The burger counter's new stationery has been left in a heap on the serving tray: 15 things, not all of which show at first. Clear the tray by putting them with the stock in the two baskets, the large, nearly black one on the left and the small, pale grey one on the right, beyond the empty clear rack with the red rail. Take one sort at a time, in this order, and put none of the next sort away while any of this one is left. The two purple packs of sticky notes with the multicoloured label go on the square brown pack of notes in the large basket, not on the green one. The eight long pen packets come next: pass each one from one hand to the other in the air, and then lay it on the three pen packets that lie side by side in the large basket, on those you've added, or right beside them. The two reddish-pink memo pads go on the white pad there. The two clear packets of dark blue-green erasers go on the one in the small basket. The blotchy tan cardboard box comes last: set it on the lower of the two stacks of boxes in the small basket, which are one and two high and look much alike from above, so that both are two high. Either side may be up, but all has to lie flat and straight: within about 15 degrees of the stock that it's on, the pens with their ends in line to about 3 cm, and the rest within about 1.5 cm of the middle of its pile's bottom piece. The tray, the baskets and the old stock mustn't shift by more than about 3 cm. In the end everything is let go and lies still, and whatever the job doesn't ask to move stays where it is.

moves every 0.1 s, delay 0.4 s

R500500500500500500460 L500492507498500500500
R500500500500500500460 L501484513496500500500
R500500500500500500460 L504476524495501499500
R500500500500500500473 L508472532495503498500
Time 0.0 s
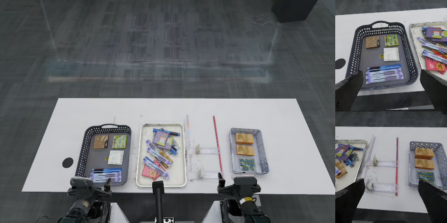C557 R561706302496559581600502503097 L420707299503564577600502494097

R500500500500500500486 L509473533495503498500
L513477535495504498500
L516481538495505498500
L518484537495505497500
L521488537495505497500
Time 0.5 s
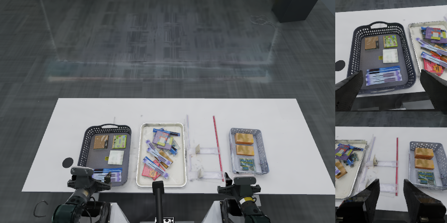C557 R561706302496559581600502503040 L421701305505571571600501493097

L525491538495506497500
L525493537495506497500
L525497537496505498500
L526499537496505498500
L527501535496504497500
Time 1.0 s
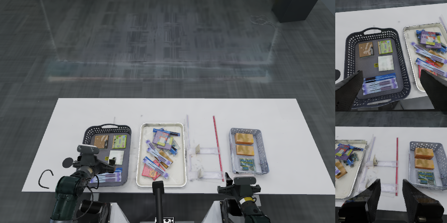C557 R561706302496559581600502503038 L427695319509577563599498487097

L528504534496504498500
L530507534496504498500
L530508532496504498500
L530511531496504498500
L532513530496504498500
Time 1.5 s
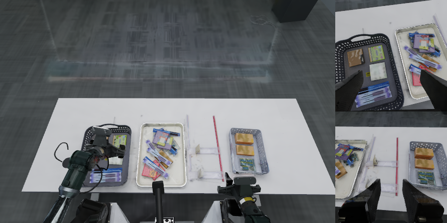C557 R561706302496559581600502503038 L436696333514583555598496481097

L531513527497503498500
L533515525496503498500
L534518525496503498500
L532518523497503498500
L532520521497503499500
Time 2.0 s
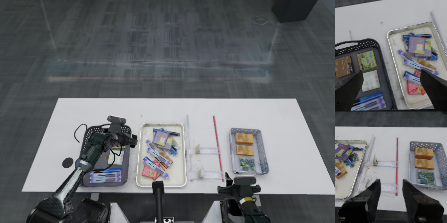C557 R561706302496559581600502503038 L447702346516587546597494476097

L534522520497503499500
L533521519497503499500
L532524517497503499500
L532526516497503499500
L531525514497503499500
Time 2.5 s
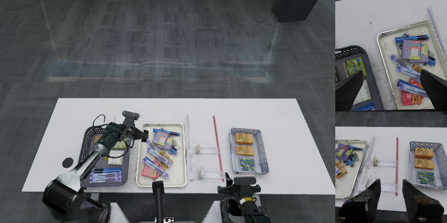C557 R561706302496559581600502503038 L458711354518590539596493473097

L532526513497503499500
L531526511497502499500
L529524509498502498500
L523517506
L521512506500501498500
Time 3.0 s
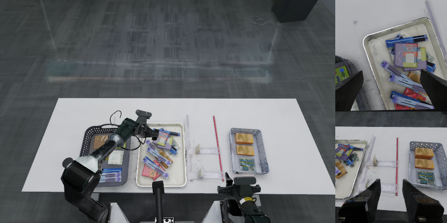C557 R561706302496559581600502503038 L469723360518593533595493469097

L521509505
L520508505500501498500
L517507505
L515506504
L514504504
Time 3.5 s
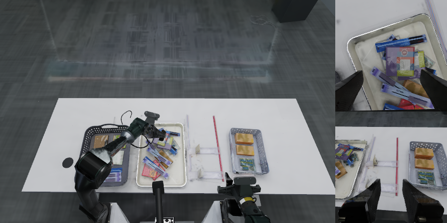C557 R561706302496559581600502503038 L477732363518594529594492467097

L514504503501501498500
L513504504
L513504504
L511502503
L509500501
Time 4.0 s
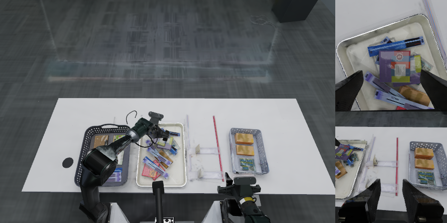C557 R561706302496559581600502503038 L481735364519594528594491467097

L507499501
L507498501
L506498501
L506498501
L505499501
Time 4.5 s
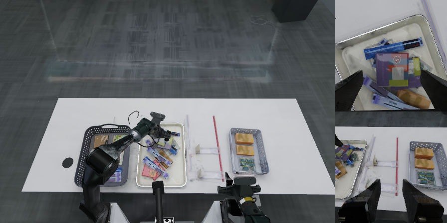C557 R561706302496559581600502503038 L483737365519594528594491466097

L503500501
L502500500
hold
hold
hold
hold
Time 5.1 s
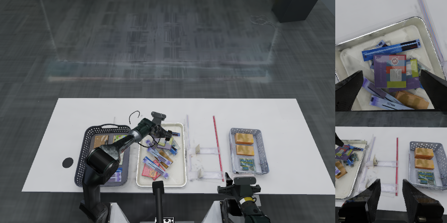C557 R561706302496559581600502503038 L484737365520594529593490466097

L500510500499501499500
L500519500
L500524499
L498520497
L497518497
L496516497
L497515497
L497515497
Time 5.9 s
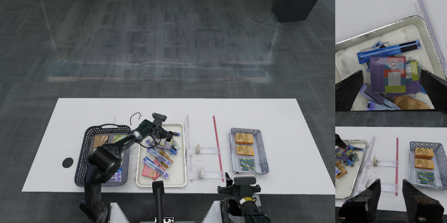C557 R561706302496559581600502503038 L486741366522593529593489465097

L497514497
L497513496498500500500
L497513496
L497512496
L496509497
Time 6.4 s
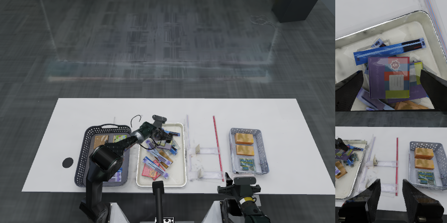C557 R561706302496559581600502503038 L485746366522593529593489465097

L496507497
L496505497
L496505497
L495505496
L495504497
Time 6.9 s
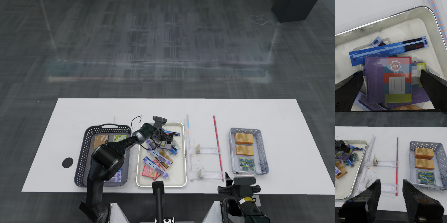C557 R561706302496559581600502503038 L486749366523593528593488465097

L497503497
L498501498
hold
hold
hold
hold
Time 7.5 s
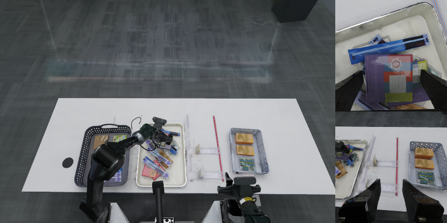C557 R561706302496559581600502503038 L485750365522594527593488465097

hold
L498498501500500500470
L496497502500500500470
L496497502500499500484
L497497502500499500494
L498497501500499500494
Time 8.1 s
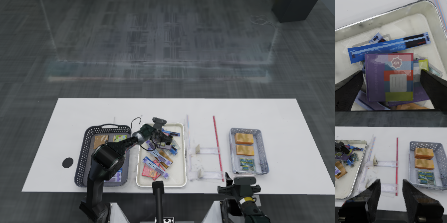C557 R561706302496559581600502503038 L485750365522594527593488465090

L498497501500499500494
L500486500500500500504
L501474499
L501464500
L502458503
L501468503
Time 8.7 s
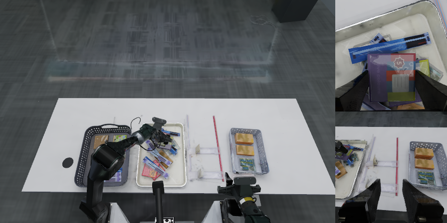C557 R561706302496559581600502503038 L485750365522594527593488465073

L500481503
L499491503
L500494503
L500494504
L500494504
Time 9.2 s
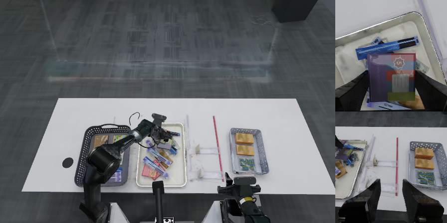C557 R561706302496559581600502503038 L485739364523594526593487465073

L500495504
L500496502
L500497501
hold
hold
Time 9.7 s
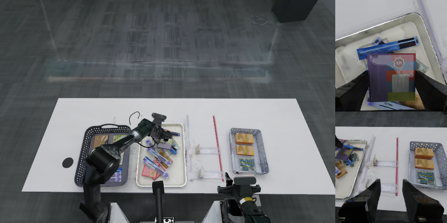C557 R561706302496559581600502503038 L485738364522594526593488465073

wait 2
L492500501500499500500
L485501501500497500500
L471502500500496501500
L461504497499495502500
L457504497499495502500
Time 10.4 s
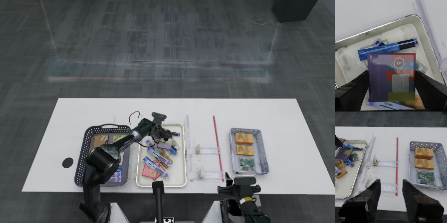C557 R561706302496559581600502503038 L485737365522594527593488465073

L456503498499495502500
L457503498499495502500
L458503497499495502500
L458503497499495501500
L458503496498495501500
